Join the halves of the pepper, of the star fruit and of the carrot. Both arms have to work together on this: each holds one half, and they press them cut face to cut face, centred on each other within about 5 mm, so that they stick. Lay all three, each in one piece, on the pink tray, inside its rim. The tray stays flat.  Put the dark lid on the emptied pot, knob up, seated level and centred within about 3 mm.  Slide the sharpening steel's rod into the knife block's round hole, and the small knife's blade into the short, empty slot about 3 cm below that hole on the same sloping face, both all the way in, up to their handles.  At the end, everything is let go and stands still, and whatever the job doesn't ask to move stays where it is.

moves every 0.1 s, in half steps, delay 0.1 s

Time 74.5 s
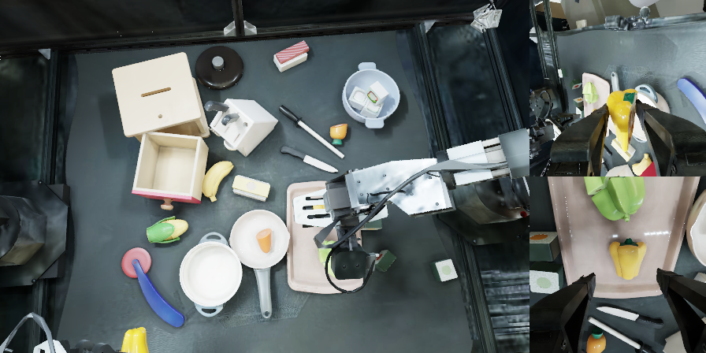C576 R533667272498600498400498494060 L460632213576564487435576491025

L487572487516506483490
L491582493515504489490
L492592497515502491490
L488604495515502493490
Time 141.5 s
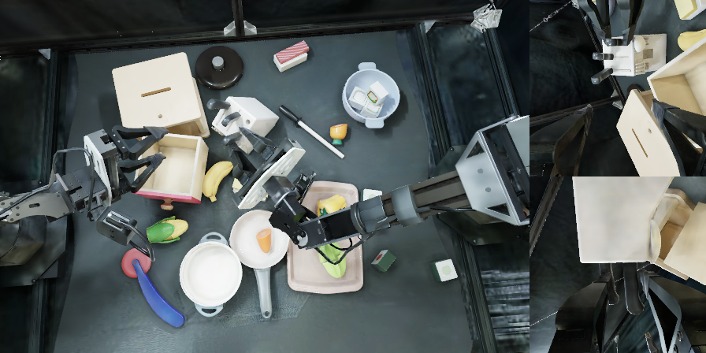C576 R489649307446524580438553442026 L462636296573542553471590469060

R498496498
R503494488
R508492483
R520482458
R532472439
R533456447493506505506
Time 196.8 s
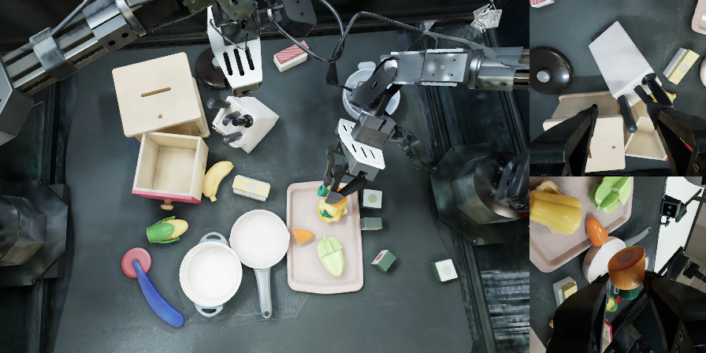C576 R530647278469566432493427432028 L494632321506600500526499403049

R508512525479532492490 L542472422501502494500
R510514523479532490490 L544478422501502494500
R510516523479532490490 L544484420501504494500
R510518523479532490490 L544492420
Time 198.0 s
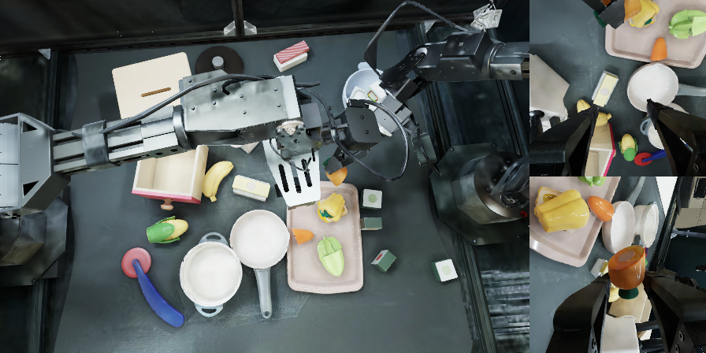C576 R532650290441551437460414467028 L513637282509600498521496402049

R510510523477532490490 L534548443
R512508523477532492490 L531556449498502498500
R512506523477532492490 L527564450
R510504523477532492490 L525572454
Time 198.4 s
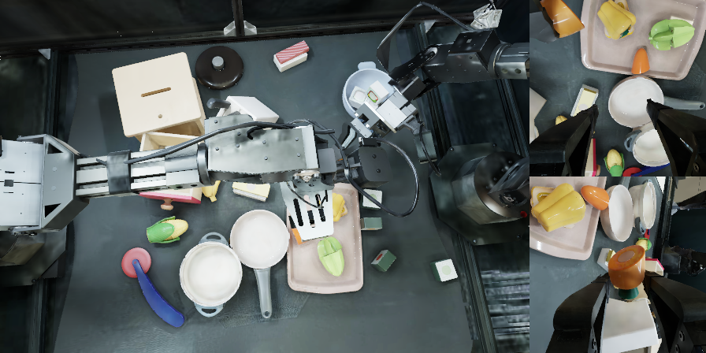C576 R532651294433547443453413483028 L518645273510599497520495402049

R510500521479530492490 L520572456
R510500517480526494490 L516564461
R509500515482524494490 L513556467500502500500
R507502513484520494490 L510548475
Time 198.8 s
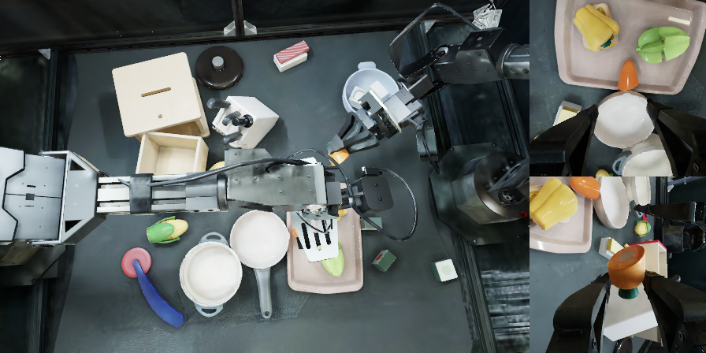C576 R533650298427545448449414497028 L522656267510599496519495402049

R507504511486518495490 L508540479
R507504507488512497490 L506526484
R508504505490510497490 L503522488
R508504503490510497490 L503522490
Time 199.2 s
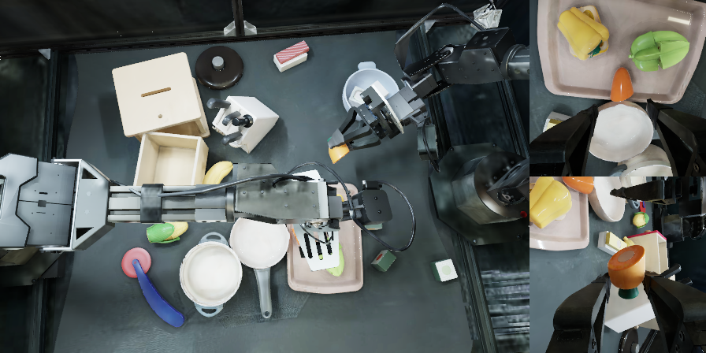C576 R533649300425544451449414502028 L523661264510599496518494402049

R508504503488510495490 L503522492
R506504501488510495490 L501522490
R506504503490510497490 L501520492
R506506503490510497490 L501524490
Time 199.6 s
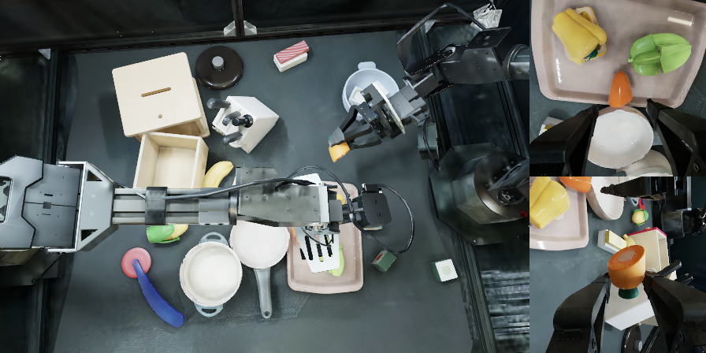C576 R533649300424544452448415505028 L524664264511599496518494402049

R508506503490510497490 L499518492
R506506503492508497490 L499512494
R506506501492506497490 L499506494
R506506499492506497490 L498504496
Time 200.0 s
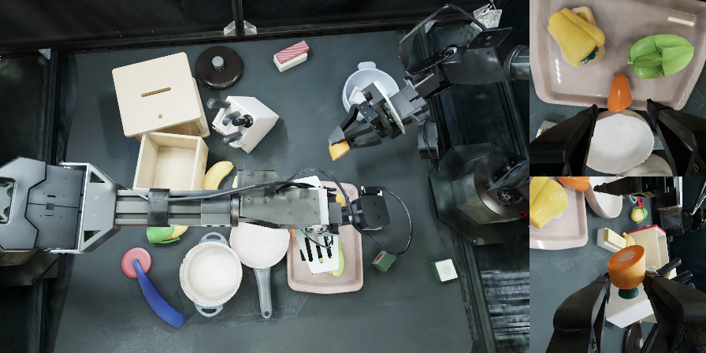C576 R533649300423543453448415506028 L524665264511599496518494402049

R506504501492506497490 L498504496
R504504498494504497490 L498504496
R502504498 L500502496
hold
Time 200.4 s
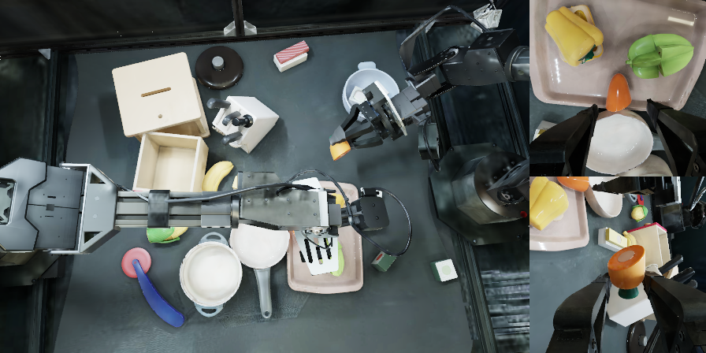C576 R534650300423543453447415509028 L524666263510599496519494402049

hold
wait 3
L498512502498502500494
L496524504498502502494
L496538502
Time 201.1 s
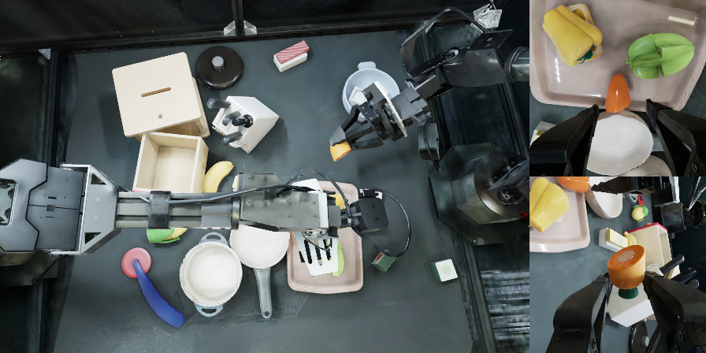C576 R534650300423543453447416510028 L523668263510599496519494402044

L496542502
L498538504
L498530502498504500500
L500526502
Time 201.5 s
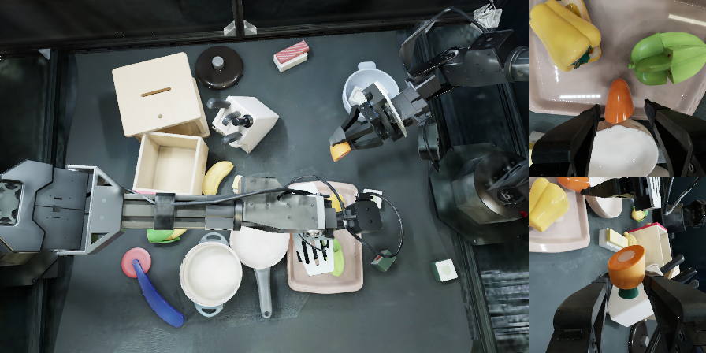C576 R534650300423543453447416510028 L523674262509599496518494402044

L502522502
L502522504
L502520504
L500514504
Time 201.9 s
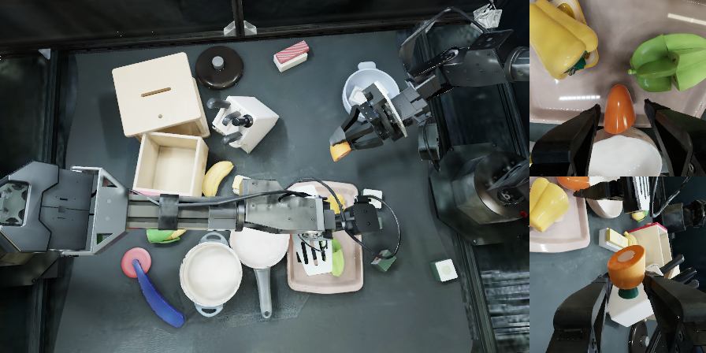C576 R534650300423543453447416510028 L523677262509599495517494402044

L500514504
L500514504
L500512504
L500506504
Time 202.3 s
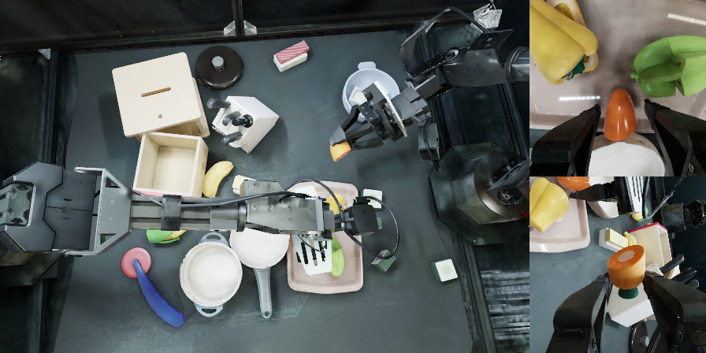C576 R534650300423543453447416510028 L524679262509599495517494402044

L500504504
hold
hold
L500502504
hold
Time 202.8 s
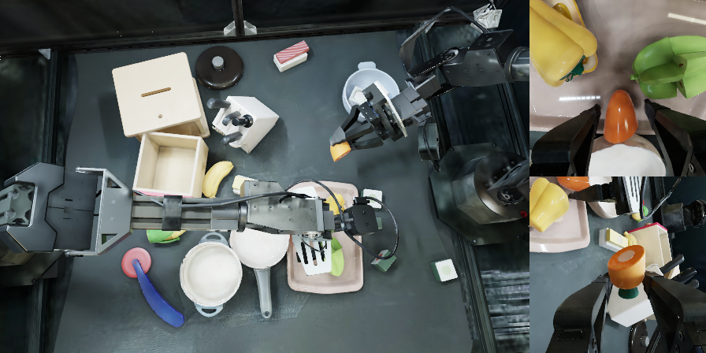C576 R534650300423543453447416510028 L524679262509599495517494402044

L498502504
L500500504
L500500504
hold
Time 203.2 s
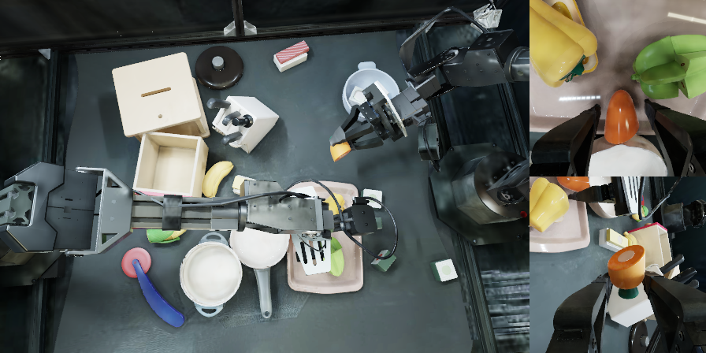C576 R534650300423543453447416510028 L523679262509599495517493402044

hold
hold
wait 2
L500498500500500500460
L500498500500500500460
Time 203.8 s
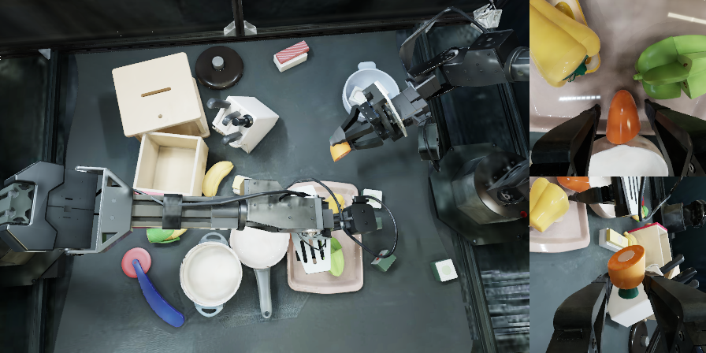C576 R534650300423543453447416510028 L523679263509599495517493402030

L500498500500500500470
L500498500500500500474
L500498500500500500474
L500498500500500500474
L500494500
L500488500
L500460500
L502436500
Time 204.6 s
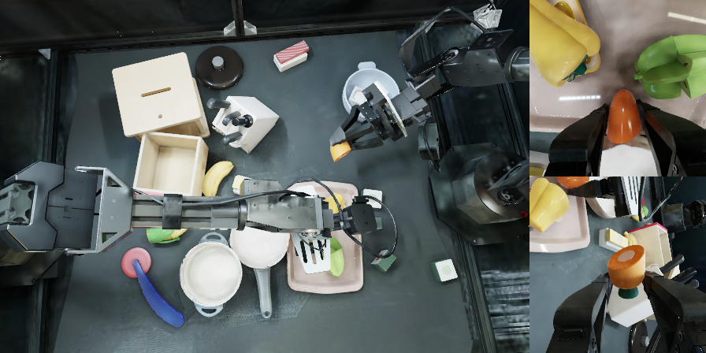C576 R534650300423543453447416510028 L522679263507600495517494402027

L508414501
L512404501501498494490
L512420501501498494490
L512436501501498492490
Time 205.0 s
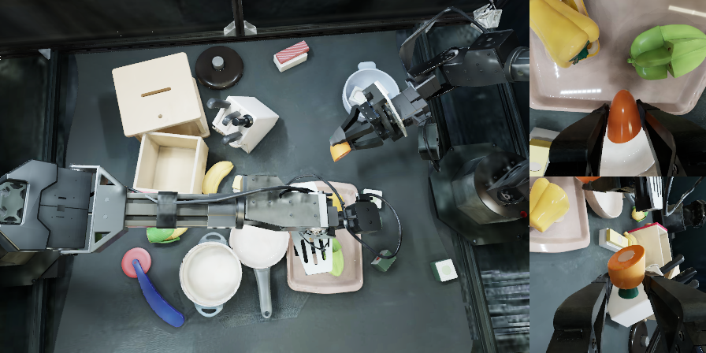C576 R534650300423543453447416510028 L522670262505600495516494402027

L512456501501498492490
L512462501501498492490
L510470501501498494490
L510470501501498494490
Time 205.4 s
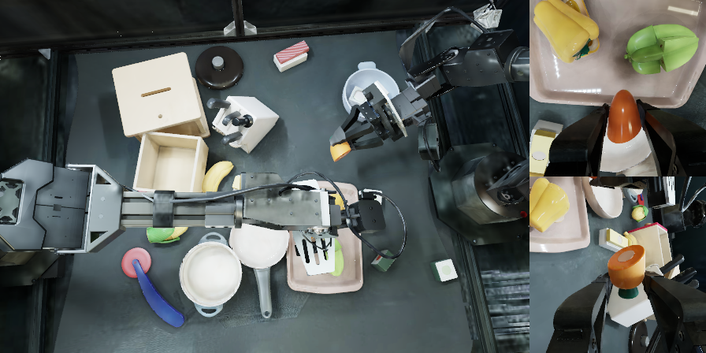C576 R534650300423543453447416510028 L522668262506600495516494402027

L512470501501498494490
L512472501501498492490
L508478501501498494490
L506486501
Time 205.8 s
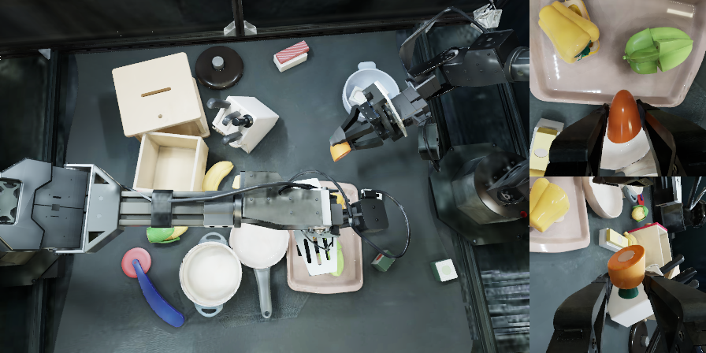C576 R534650300423543453447416510028 L523665262508600495517493402027

hold
hold
hold
R485500487496508502490 L502498502504504498490
R471502469492516501490 L504496502508508497490
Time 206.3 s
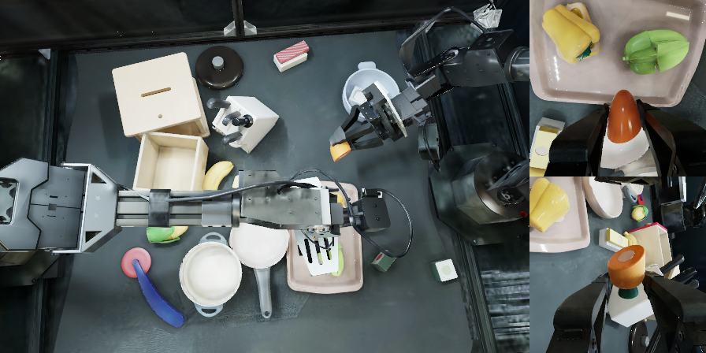C576 R534650301422542455448416512028 L523664263509600495517494402026

R460502454490520503490 L507494507517518494490
R457500450490520503490 L507492507523526492490
R473500469492514503490 L508492505527532491490
R487498485498506502490 L506496503531534493490
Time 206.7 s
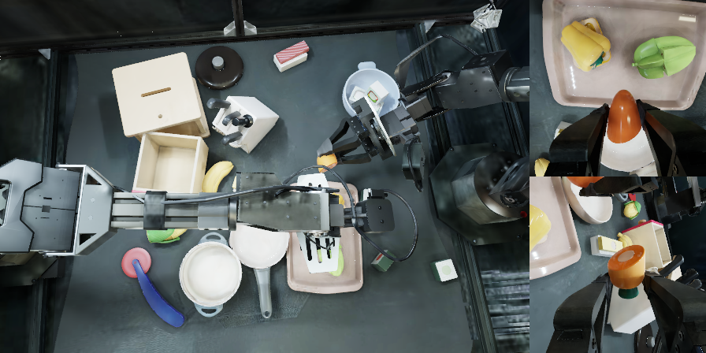C576 R527651293417539460450416523028 L525661266515599506506505400026

L506500505533536493490
L507498507533536491490
L507498509533536491490
L507498509533534491490
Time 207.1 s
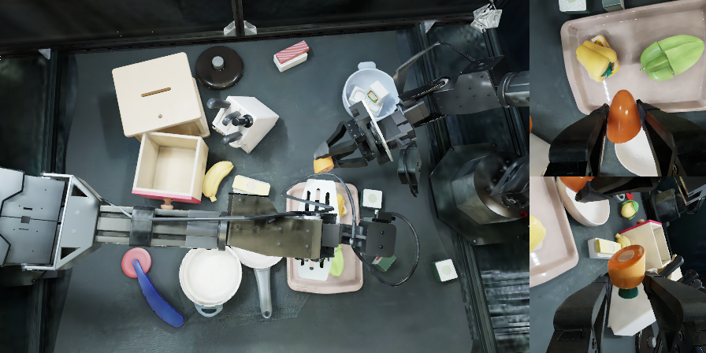C576 R527651293416539462450416524028 L528659268524595521487525404026

L507498509533534493490
L507498509533536493490
L507498509533536493490
L507500509533536491490
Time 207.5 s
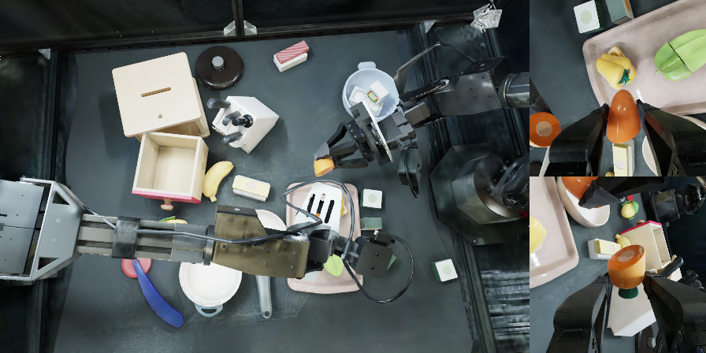C576 R527650293416539462450416523028 L530657270534589532474541413026

L507500509533536491490
L507502507533536493490
L507500509533536493490
L507502507533536493490
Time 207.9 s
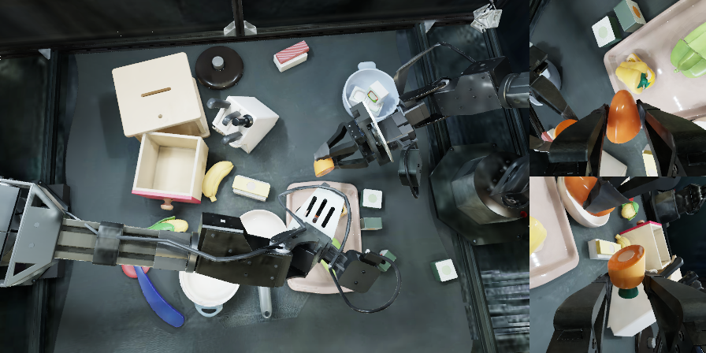C576 R527650293416539462450416523028 L533654273549577541461561431026

L507502507533536493490
L508500505533536493490
L508502505535536493490
L505504507533534491490
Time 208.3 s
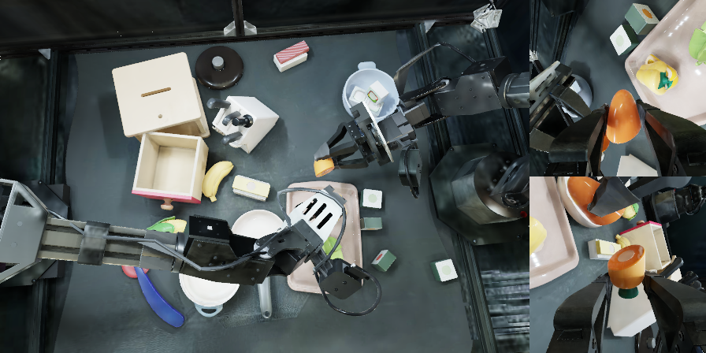C576 R527650293416539462450416523028 L535651275562565544453575454026

L506504505531532493490
L504506504531530495490
L501510508522522498490
L501512510522522498490
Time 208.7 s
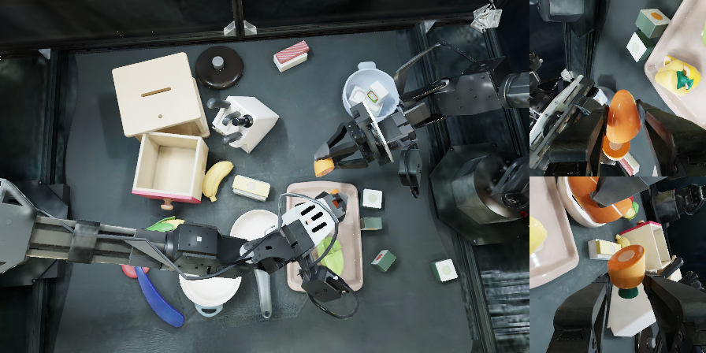C576 R527650293416539462450416523028 L537649275573554542452584476026

L501510514522522496490
L499512512518518498490
L495516510516514502490
L495516508512512501490
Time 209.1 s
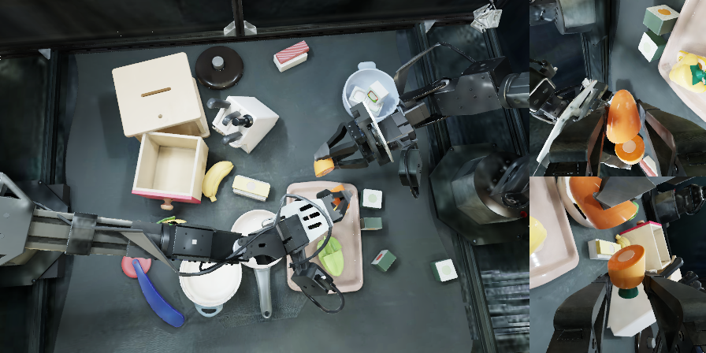C576 R527650293416539462450416523028 L538648276580546539454588490026

L494518503508508503490
L491520505504502504490
L490520503
L490522503
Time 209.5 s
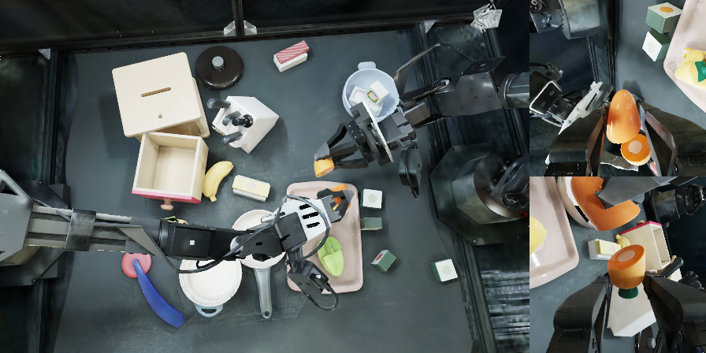C576 R527650293416539462450416523028 L539647277582544537455589494026

L490522503
L492522503
L494518501
L496514502
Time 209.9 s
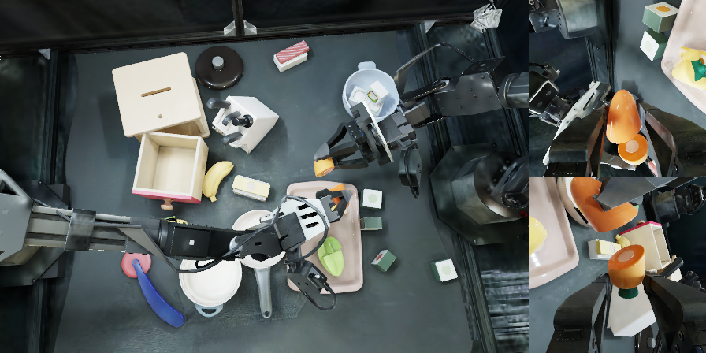C576 R527650293416539462450416523028 L538648277581545537454588494026

L496514502
L498512500
L500510500
L500510500
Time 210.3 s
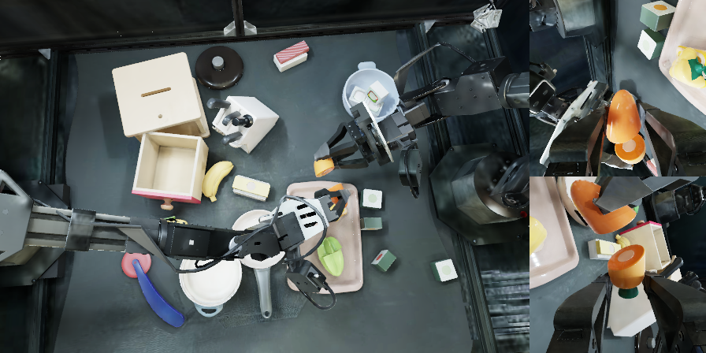C576 R527650293416539462450416523028 L538649277581545538453588494026

L500508500
L500506500
hold
hold
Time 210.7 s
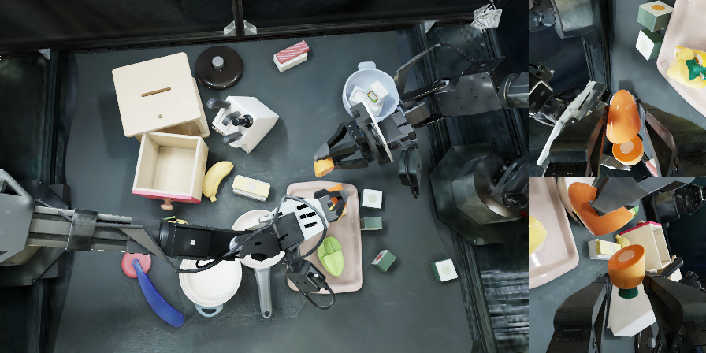C576 R527650293416539462450416523028 L538650277581546538453588494026

hold
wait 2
R500502496498498500490 L500498504502502500490
R501504490 L499498510504504500490
R501504488496496498490 L496500516
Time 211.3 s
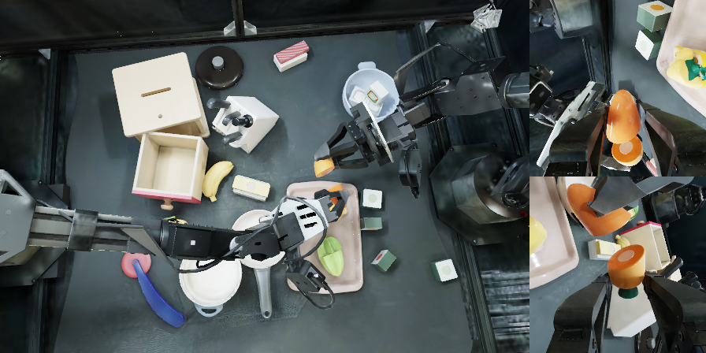C576 R527650293416539461451416523028 L538650277581546537452588496026

R506504484 L494498518
R505504486 L495496514
R505504488 L495492510
R503502494 L498488504
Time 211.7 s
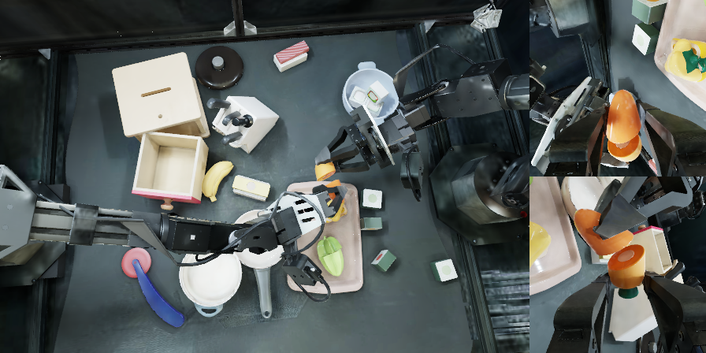C576 R527651291417539460450417523028 L537651279581546537451587498026

R502502496 L498488504
R500500496 L498488504
L498488504
L498488504
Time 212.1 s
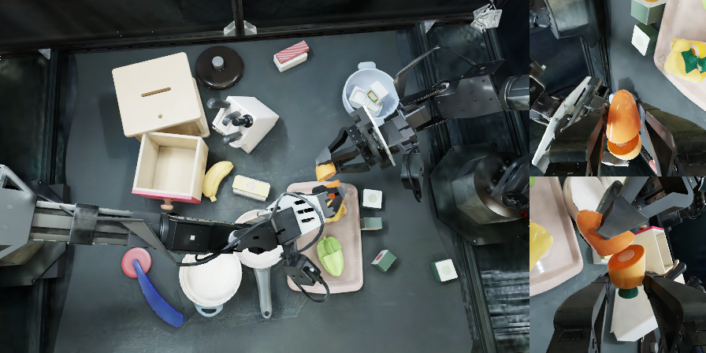C576 R527651291417539460449417523028 L537651279581546537451587498026

L498488504
L500490504
L500492504
L502494504
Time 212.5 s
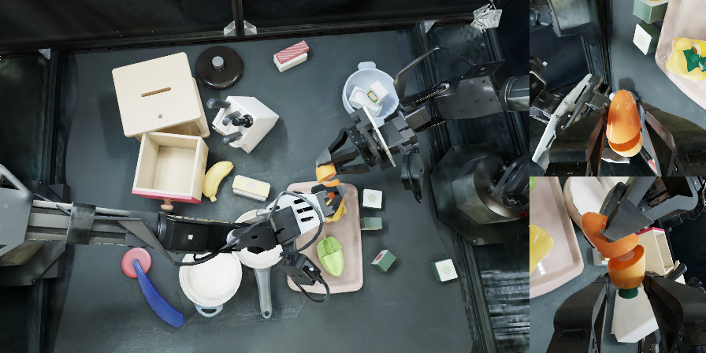C576 R527651290417539459449417523028 L537650280581545537452588497026

hold
hold
hold
hold
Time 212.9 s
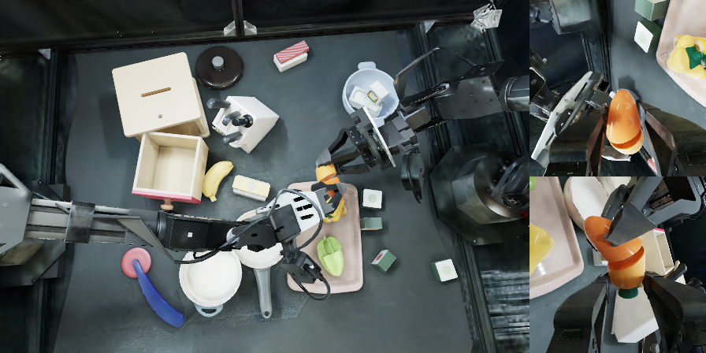C576 R528651290417539459449417524028 L536650280581546537452588496026

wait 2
L502498496
R500500498500496502490 L500498500500506500490
R498500498502494502490 L500498502500508498490
R500500496 L497500508498506498490
R500498498 L492500517
R502498496 L492500519
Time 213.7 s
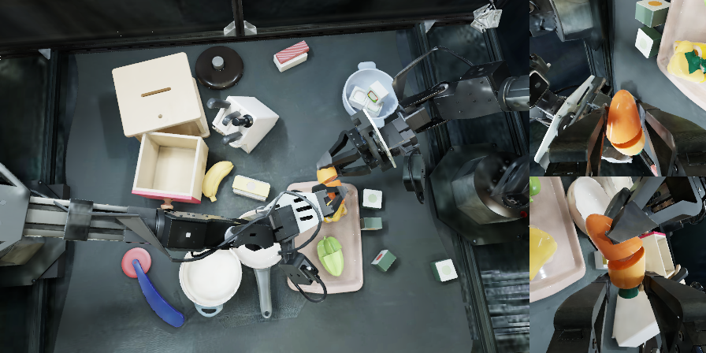C576 R528651289418539457449417523028 L537650279583545533453588498026

R503498494 L490502519
R505500492 L490504519
R505500492 L490504519
R505502492 L492506519
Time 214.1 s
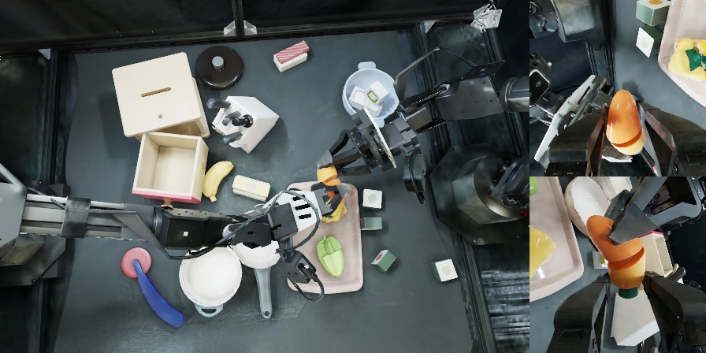C576 R528650289418538458450416523028 L537649279584545532453588499026

R503502492 L492506519
R503502494 L492506519
R503502492 L492506519
R503502492 L492506517
R500502496 L495504512
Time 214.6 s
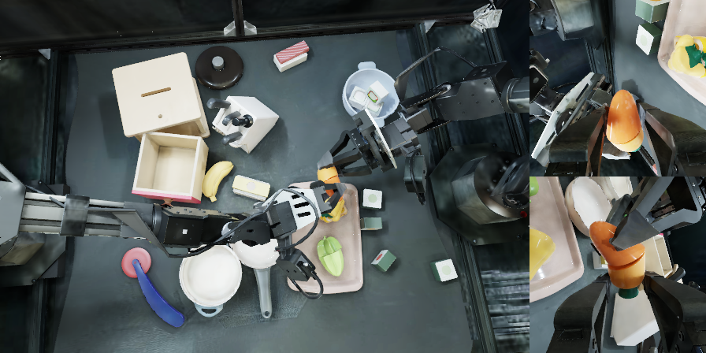C576 R528650289417538458450416523028 L536649280583545533453588499026

R503502494 L495506512
R503502494 L497504510
R500502496 L497504512
R500502496 L497504510
R502502496 L497504510
L497504510
R502502496 L497504510
R500500496 L497504510
L499502510
L499502510
L497504510
L497504510
L497504510
L499502510
L499502508
R500500498 L499504508
R500502502 L500502504
R498502504 L502502502
R497502506 L502502500
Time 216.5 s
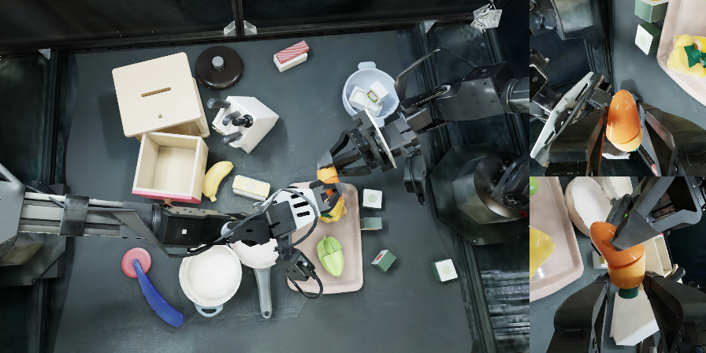C576 R528650289418538458450416522028 L536650280583545533453588498026

R497502508 L504500496
R497502508 L506498497
R497500508 L507498495
R497500508 L507498495
